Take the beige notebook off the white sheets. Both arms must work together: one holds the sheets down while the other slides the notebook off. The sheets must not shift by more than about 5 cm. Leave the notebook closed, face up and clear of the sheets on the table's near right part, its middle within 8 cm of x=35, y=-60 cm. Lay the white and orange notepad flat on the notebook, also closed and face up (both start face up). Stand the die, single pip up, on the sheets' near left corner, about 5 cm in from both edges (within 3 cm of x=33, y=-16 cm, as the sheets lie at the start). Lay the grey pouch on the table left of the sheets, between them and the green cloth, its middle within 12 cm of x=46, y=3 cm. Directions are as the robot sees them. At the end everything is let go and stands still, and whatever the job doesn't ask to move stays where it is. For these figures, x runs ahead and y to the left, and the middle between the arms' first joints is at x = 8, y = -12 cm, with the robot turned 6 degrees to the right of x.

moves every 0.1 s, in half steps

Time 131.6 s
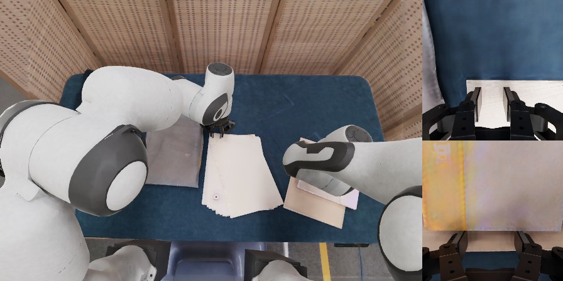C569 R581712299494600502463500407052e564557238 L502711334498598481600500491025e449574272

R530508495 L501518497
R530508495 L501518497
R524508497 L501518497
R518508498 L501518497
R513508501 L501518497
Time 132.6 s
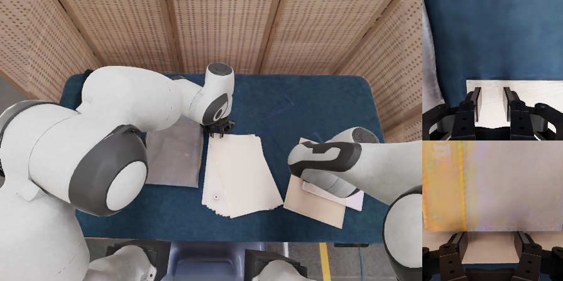C569 R585712298494600502463500407052e566557237 L502711334498598481600500491025e449574272

R500508504 L501518497
R500506504 L501518497
R500506504 L501518497
R500506504 L501518497
R500506504 L501518497
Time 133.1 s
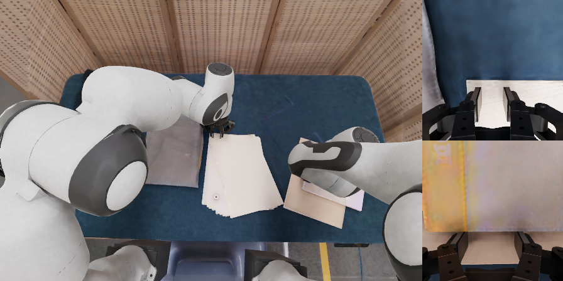C569 R585713298494600502463499407052e566557238 L502711334498598481600500491025e449574272

R500506504 L501518497
R500506504 L501518497
R499504503 L501518497
R499504503 L501518497
R499504503 L501518497
R499504503 L499518498
R499504503 L501518497
R494494506 L501518497
R488484508 L499518498
R474480512 L501518497
R456478513 L501518497
R434480516 L501518497
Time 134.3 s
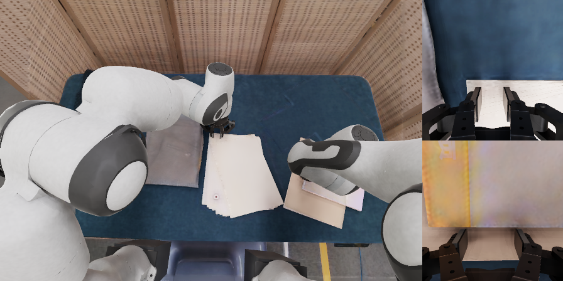C569 R584712299494600502464499407052e565557238 L502711334498598481600500491025e449574272

R416482518500500500500 L501518497
R414484514 L501518497
R422488512500502500500 L501518497
R447494503 L501518497
R470502498 L501518497
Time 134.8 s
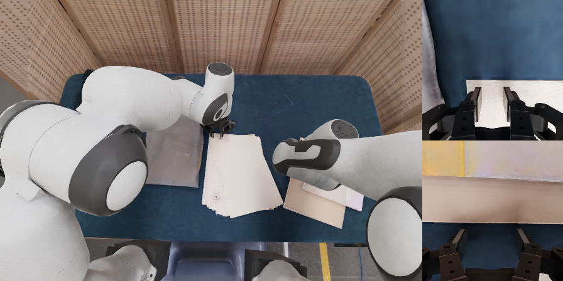C569 R572712303493600501467498406052e562557239 L502711334498598481600500491025e449574272

R485506495 L501518497
R490508495 L501518497
R492508498503506498500 L501518497
R492508498503506498500 L501518497
R495506496 L499518498
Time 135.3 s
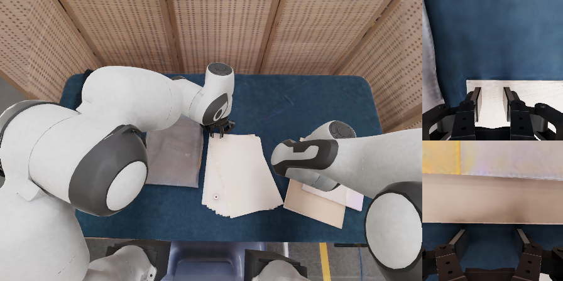C569 R572714302493600501467498406052e562558240 L502711334498598481600500491025e449574272

R498504494 L501518497
R500502493 L501518497
R505502492 L501518497
R508502490 L499518498
R512502490 L501518497
R516502488 L501518497
R519502485 L501518497
R525502484 L501518497
R529502482 L501518497
R531502478 L501518497
